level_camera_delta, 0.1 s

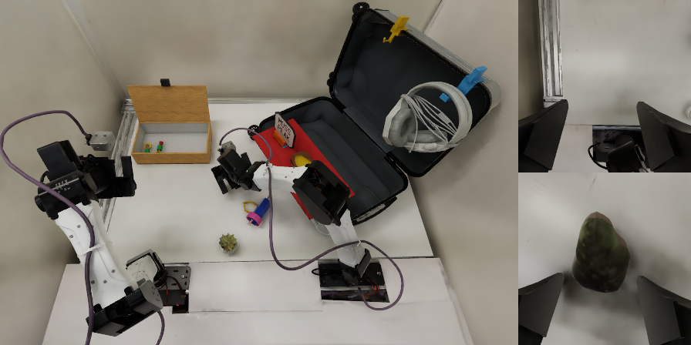R -80 929 529, -32 75 58, 86 -2 51, 86. L -370 672 364, -3 74 67, 100 0 5, 80. Camera 950, 1 86 52, 100 -2 0

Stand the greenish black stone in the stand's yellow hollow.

R490487512504499505501 L500500500500500500501
